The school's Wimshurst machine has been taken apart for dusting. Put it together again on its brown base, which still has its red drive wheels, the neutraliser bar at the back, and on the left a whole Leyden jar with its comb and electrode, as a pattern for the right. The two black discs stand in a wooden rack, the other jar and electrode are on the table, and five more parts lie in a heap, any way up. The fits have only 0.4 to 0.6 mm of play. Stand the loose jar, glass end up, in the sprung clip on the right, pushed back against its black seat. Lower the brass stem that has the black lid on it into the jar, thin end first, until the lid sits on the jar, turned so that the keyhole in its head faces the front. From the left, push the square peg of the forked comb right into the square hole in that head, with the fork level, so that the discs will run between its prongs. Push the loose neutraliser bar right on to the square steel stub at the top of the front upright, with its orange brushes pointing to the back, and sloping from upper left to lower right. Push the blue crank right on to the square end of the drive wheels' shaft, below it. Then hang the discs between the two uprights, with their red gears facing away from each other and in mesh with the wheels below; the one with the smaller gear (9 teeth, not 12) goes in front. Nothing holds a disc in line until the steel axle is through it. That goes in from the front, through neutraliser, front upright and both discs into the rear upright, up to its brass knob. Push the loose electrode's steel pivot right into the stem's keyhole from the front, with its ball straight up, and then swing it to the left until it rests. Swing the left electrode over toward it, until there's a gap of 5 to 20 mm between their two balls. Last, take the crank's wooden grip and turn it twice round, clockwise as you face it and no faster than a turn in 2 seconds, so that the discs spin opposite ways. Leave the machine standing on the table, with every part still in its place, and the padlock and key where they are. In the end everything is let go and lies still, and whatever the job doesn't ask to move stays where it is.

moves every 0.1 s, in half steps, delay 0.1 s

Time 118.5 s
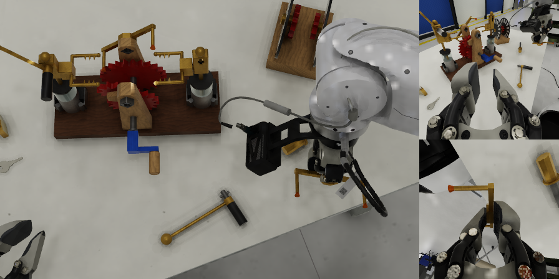C571 R543719304503596472505528596010e605632290 L442690279560498580580498440020e415654166

R497492497478532500491
R493494495478532500491
R495494491478530500491e489486506 Le491490505
R492494492478530502491e491482507 Le491490505
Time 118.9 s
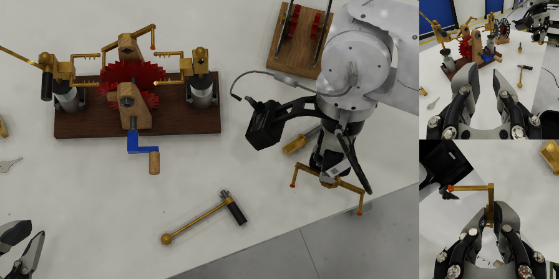C571 R541716302494589455528545585010e603631291 L442689279560498580580498440020e414654166

R499492497479530498491
R497492497479532498491
R495494491478530500491
R497496492476530501491e499496502
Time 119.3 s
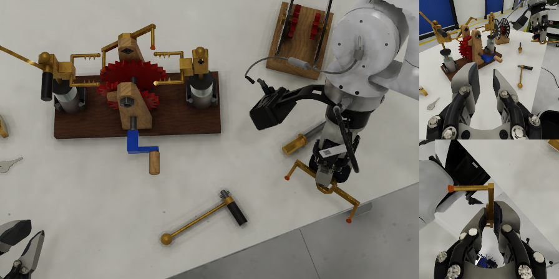C571 R539713300483581444546557568010e602630291 L442689279560498580580498440020e413653167

R497496492476532501491e499492502
R499496497479530498491
R496492498478530500491
R497494497478532500491
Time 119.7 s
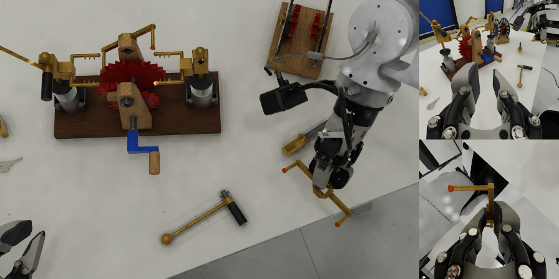C571 R536711298469570436558567545010e602630291 L442690279560498580580498440020e413653167

R495494496478532500491
R493494497476532501491
R496498498487518501491e502498501
Re497492503
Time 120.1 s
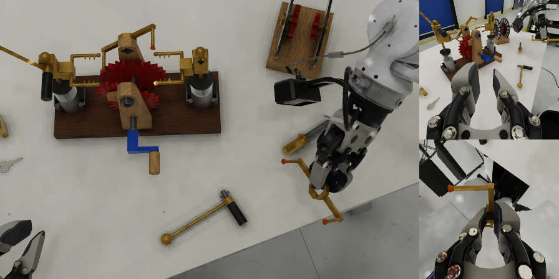C571 R534708298454560434565573521010e605633289 L442690279560498580580498440020e413653167

hold
hold
R494496500489512500491
R489492500480526500491
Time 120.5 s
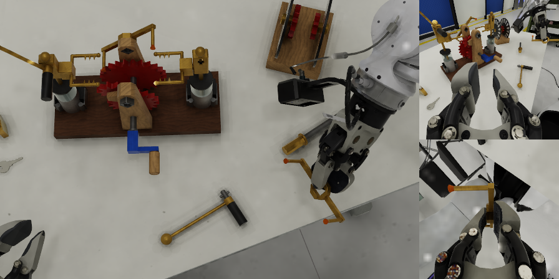C571 R534709298454560434566573520010e605632290 L442690279560498580580498440020e413653167

R490496502477530499491
R492496503477532499491
R490494504478532502491
R491494505478530502491
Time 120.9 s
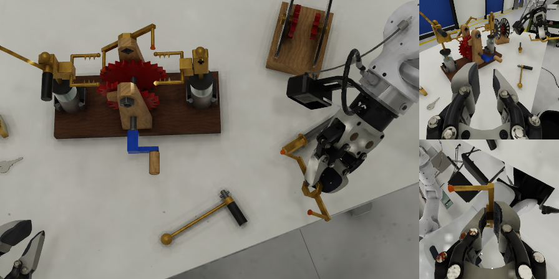C571 R530706299439548437567574491010e608634288 L442689279560498580580498440020e413653167

R490494504476530501491
R490494504477532499491
R490494502478532500491
R490492502478530502491
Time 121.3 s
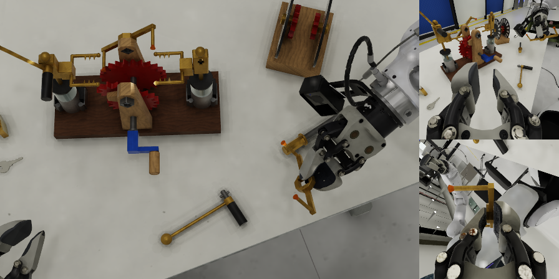C571 R527704302427539444563571467010e611637286 L442689279560498580580498440020e413653167

R490494502476530501491
R490494504476530501491
R490492502478530502491
R490492502478530502491
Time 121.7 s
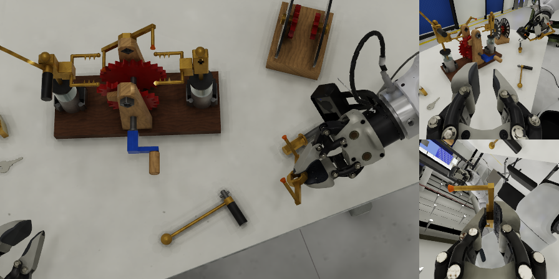C571 R524702304415531457552563443010e617638282 L442689279560498580580498440020e413653167

R490494502476528501491 L527498507493498497500e496494498
R490494502478528500491 L557494513488494493500e500496494
R496496500487518501491 L554494505490498494500
R498496499488514502491 L554496505488498493500
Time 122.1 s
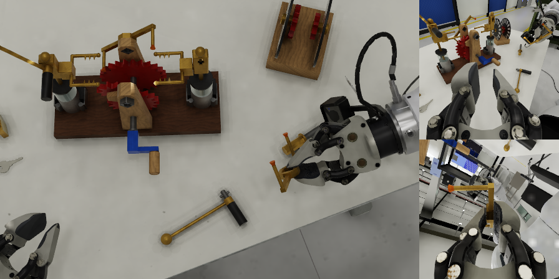C571 R521701307407524473536552423010e623639277 L449688281557501582582493443020e413652166

R494496504485518500491 L562496513486494492500
R493496501485520500491 L577492513485496489500
R496496498491512501491 L550496506490498492500
R496496498491512501491 L549492507492498492500
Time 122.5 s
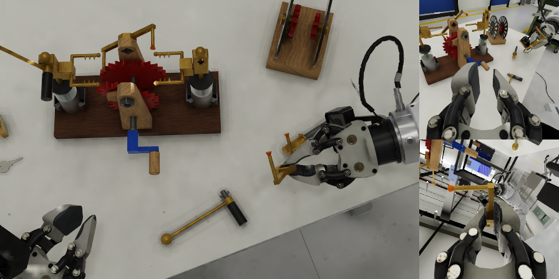C571 R520700308404522482526545414010e626639275 L460687284555506584583484447020e415654165

R494494504487518501491 L562496513486494492500
R495494502485520500491 L579488513486494488500
R497498501491512501491 L551488508492498492500
R497496501491512501491 L548488509492498492500
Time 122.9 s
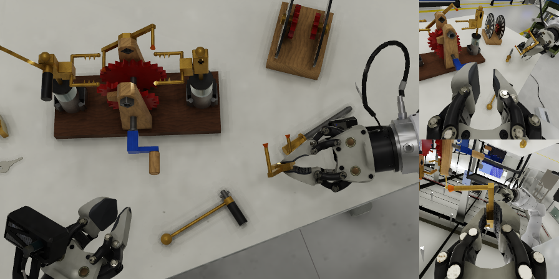C571 R519699309403521491516537408010e629639273 L471686286552512585584475452020e418658166

R494494504487518501491 L558492516488494493500
R493494501485520500491 L578486515488494488500
R496498498491510501491 L550488510493498491500
R498496499491510501491 L550486510492498492500
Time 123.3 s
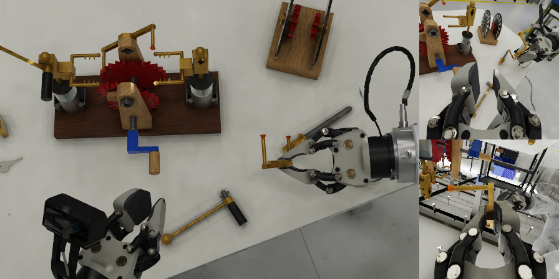C571 R518699311402521501506529405010e631639271 L481686289548517586585468458020e422663168

R496494505487518501491 L560492516486494492500
R493494501487520501491 L580482516488496488500
R496498498491512501491 L549486512494498493500
R496496500491512501491 L548486514494496493500
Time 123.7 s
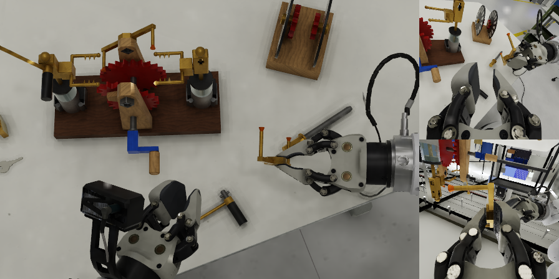C571 R517698312403521510494521402010e633638269 L493684292547522586584459465020e429670172

R496496505489516500491 L554494516488494493500
R496494500488514502491 L564484514491498490500
R496496500491512501491e508508486 L548486514494498493500
R497498501496508500491e506508490 L528492510
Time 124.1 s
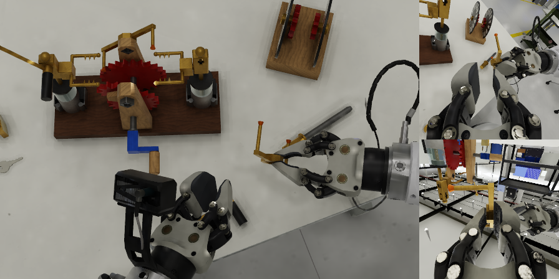C571 R516698313404521517485514402010e634638268 L502683294545526586584454470020e435675176

R499496502493510501491 L518496514499500497500
R498498504491512501491 L514504519
R497498501491510501491 L516504520
R497498501494508500491 L513504516498498499500
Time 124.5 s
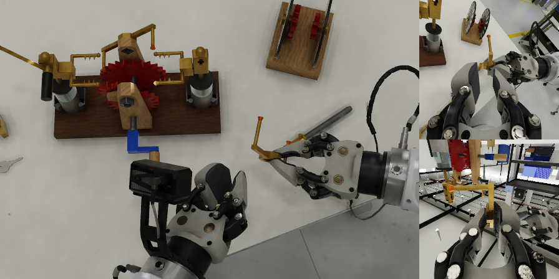C571 R515697314405522524477508403010e635639266 L507682297545527585583452472020e439677180

R497498501496508500491 L512502514
R497496501496508500491 L512500512
R500498500494506500491 L511502511
R497496501491512501491 L506502507
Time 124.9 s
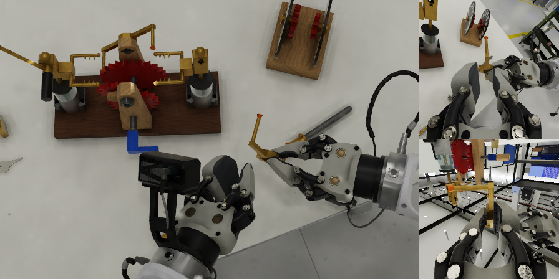C571 R515697314407523528472504404010e635639266 L509683300544527585583451473020e441679183

R496496505488518502491 L503502503
R494496498491510501491
hold
hold
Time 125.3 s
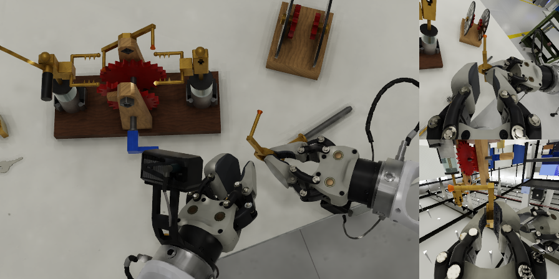C571 R514697315409525534465499407010e635639265 L510683300544527585583451473020e442679184

R503500503
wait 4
L506504516
L513508527
L514506528
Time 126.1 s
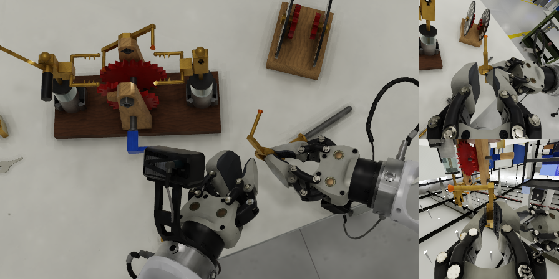C571 R515697315409525534464499407010e635639265 L510684302544528585583451473020e443680185

L510504522
L508504518
L506504516
L507502514
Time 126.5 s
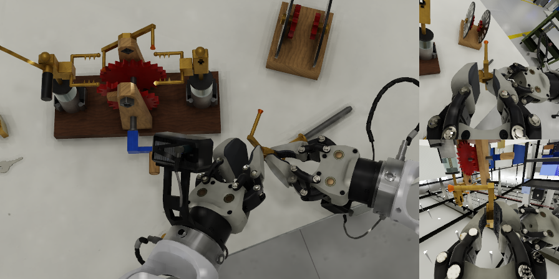C571 R515697315410525534464499407010e635639265 L512685307544528585583451473020e445681189

L507502514
L507502514
L506502511
L504498506
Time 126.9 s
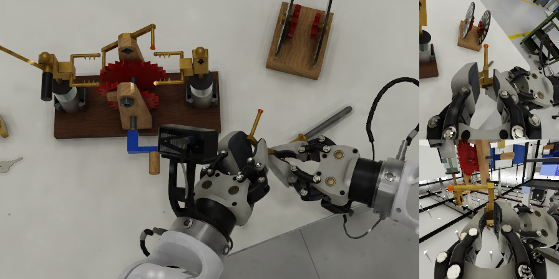C571 R515697315410525534464499407010e635639265 L514686309544528585583451473020e447681192

hold
hold
hold
L500500500501500498480
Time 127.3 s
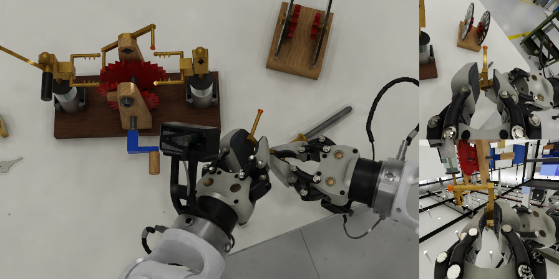C571 R515697315410525534464499407010e635639265 L514686310544527585583451473020e447681192

L500500500501500498480
L498502499498500499491
L500502500498500499494
L500500500500500500494
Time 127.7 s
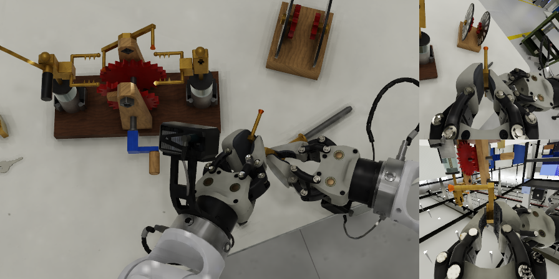C571 R515697315410525534464498407010e635639265 L514686310544527585583451473007e447681192

L500500500500500500494
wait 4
R500498500500500500514
R500498500500500500513
R500500500500500500511
hold
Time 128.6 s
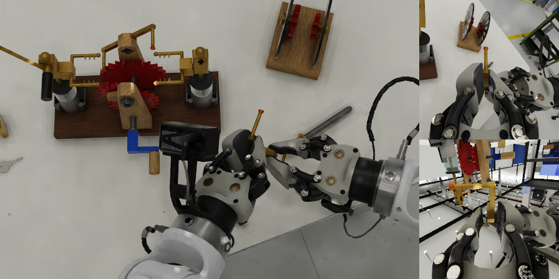C571 R515697315410525534464499407020e635639265 L514686310544527585583451473007e447681192

hold
hold
R524494488
R550488480
R559490488510496491500 L469500502500494496494
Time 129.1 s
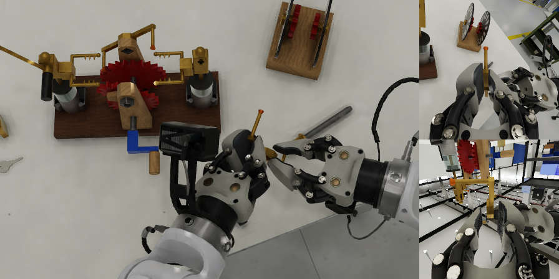C571 R518695314409525534464499407022e637637264 L514686310544527585583451473007e447681192

R552490496518494482500 L439502505500486489494
R533490503514496486500 L446502504500488494494
R517492507514496488500 L447502502499490493494
R511496511517494485500 L436498504500486489494
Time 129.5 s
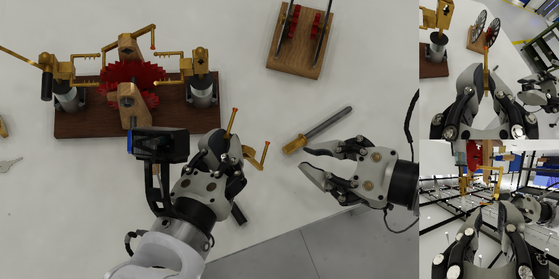C571 R526694313411530534468511406022e642631259 L505686311540525588581446479007e446681189

R511492515517496485500 L422502506500482489494
R506492511510498491500 L454502500499490493494
R505494509512496492500 L452500502500490494494
R509496510517494485500 L438498504500488489494
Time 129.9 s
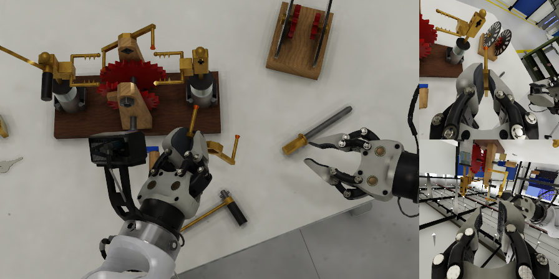C571 R528693315413535535472523407022e643629259 L494686312533523591579440486007e445680185

R513494516518496484500 L422502506500484489494
R506492511512498492500 L451504503500488496494
R507494509512496492500 L452504502498490495494
R509496510516494487500 L438500502499486491494
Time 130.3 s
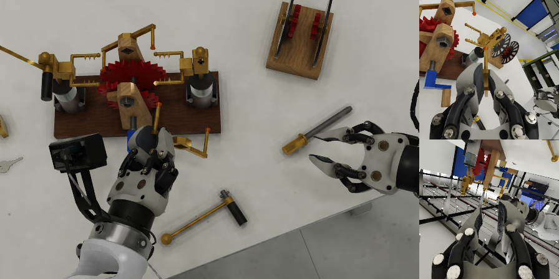C571 R529693317415538536477534409022e644628258 L483686313527522594577436493007e444680182

R511494515518496484500 L422502506500482489494
R505494509510498491500 L454506502499490493494
R506492511513496490500 L453504513500492496494
R512494514520494482500 L442500524499488491494
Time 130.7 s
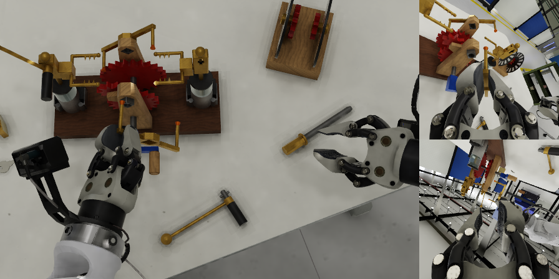C571 R531692319418543538484546413022e644626258 L471687314520520596572431500007e444680180

R512492514517494485500 L446498525500488494494
R511492515520494484500 L476494536502494496494
R514494519524492478500 L491496548
R515490521527492477500 L499492534
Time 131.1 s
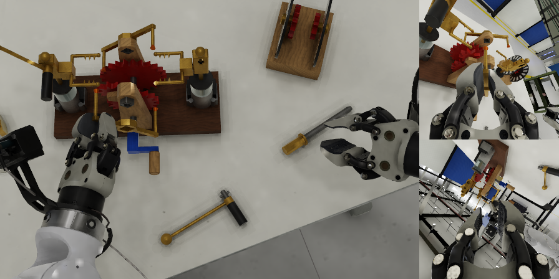C571 R534692321422548541495560420022e645625257 L463687320515521597569428505007e444680184

R517490522527492477500 L501492513
R516492520527492477500
R516490520527492477500
R516492520527492477500
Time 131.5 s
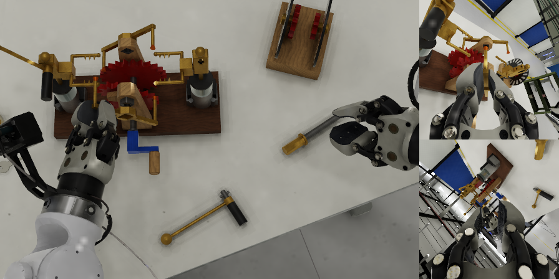C571 R537691325429553546512574434022e645624257 L463687323515520597569428505007e445680187

R517492522528492475500
R516492520528492475500
R516490520527492477500
R516492520525492476500
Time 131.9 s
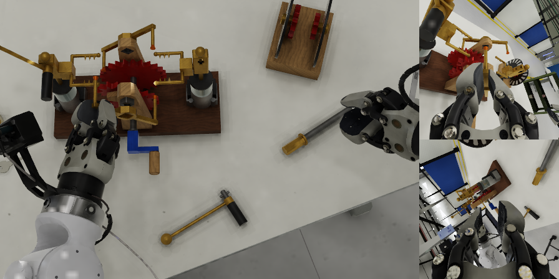C571 R540690329436555553530582452022e646623256 L463686323515520597569428504007e445680188

R516492520525492476500
R516492520527492477500
R516494520527492477500
R516496518525492476500
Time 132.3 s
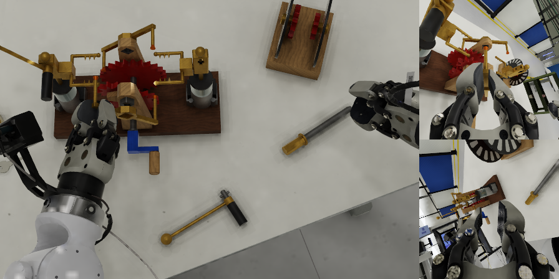C571 R543688333442554561547583471022e646622256 L463686323515520597569428504007e445680188

R516496518525492476500
R516494518527492477500
R516496518527492477500
R516496518525492476500
